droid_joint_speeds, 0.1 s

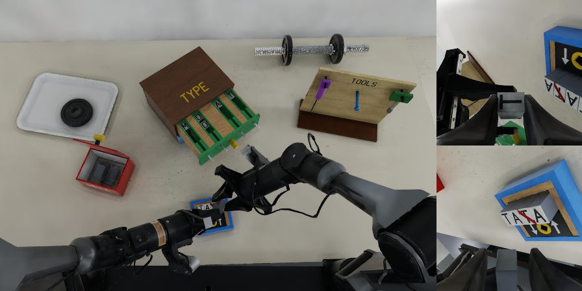R joints 33 92 -41 65 47 7, 171 -25 110, -16 67 -72, -44 -70 -56, 35. L joints -65 82 -14 0 -33 111, 136 4 118, 35 -78 -53, 11 59 -80, 22. Camera -1 -4 865, 38 -2 -92, -3 -100 1

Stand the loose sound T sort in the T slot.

[-0.31, -0.29, -0.06, -0.42, 0.35, 0.27, 0.65, 0.00, 0.00, 0.00, 0.00, 0.00, 0.00, 0.88]
